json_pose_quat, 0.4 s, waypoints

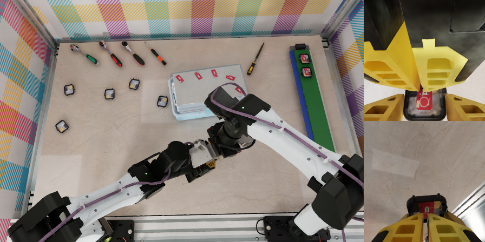R 224 -54 130, -19 27 -95, -93 -36 8, 3. L 212 -34 116, 33 -79 -52, -92 -39 1, 37. Camera 28 38 902, 36 1 -93, -2 -100 -2
{"right": {"position": [0.224, -0.054, 0.130], "rotation": [0.058, -0.811, 0.561, 0.154], "gripper": 0.003}, "left": {"position": [0.212, -0.034, 0.116], "rotation": [0.272, 0.728, -0.482, 0.405], "gripper": 0.037}}

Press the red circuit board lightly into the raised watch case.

{"right": {"position": [0.214, -0.053, 0.116], "rotation": [0.041, -0.809, 0.560, 0.174]}, "left": {"position": [0.211, -0.034, 0.116], "rotation": [0.272, 0.729, -0.480, 0.405], "gripper": 0.000}}
